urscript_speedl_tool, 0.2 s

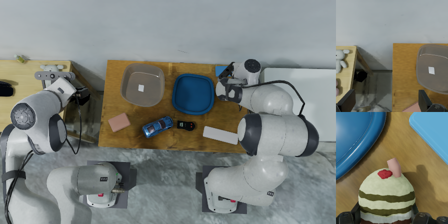R 343 1317 390, -1 100 -2, 69 2 73, 64. L -370 952 298, 4 87 50, 100 -2 -4, 88. Camera 1358, 0 98 21, 100 0 0

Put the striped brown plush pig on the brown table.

speedl(in_tool([0.000, -0.002, 0.017, 0.00, 0.00, 0.00]), a=5) # right
rq_move(184) # right
speedl(in_tool([0.000, 0.000, 0.000, 0.00, 0.00, 0.00]), a=5) # left
rq_move(0) # left
